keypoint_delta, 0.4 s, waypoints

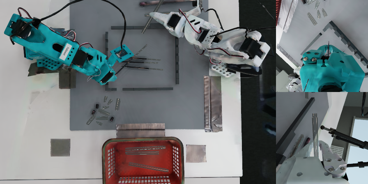R 28 795 215, -80 38 47, -33 -93 19, 8. L -73 808 43, 41 89 -22, -58 43 69, 2. Camera 865, -2 100 1, 100 2 0

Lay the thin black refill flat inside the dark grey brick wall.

R500500500497492501503507498 L518499493471510517461521517
